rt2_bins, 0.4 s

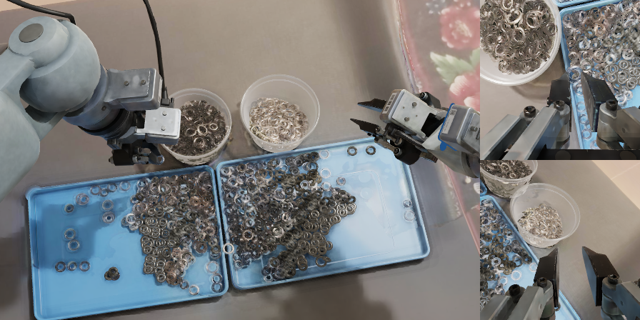R 509 -207 148, 60 48 -63, 78 -53 33, 23. L 505 84 95, 2 -26 -96, -98 17 -6, 12. Camera 100 19 1023, 38 -5 -92, -14 -99 0

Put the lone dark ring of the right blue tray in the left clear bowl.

0 118 131 104 82 156 188 198 160 96 123 126 128 127 234
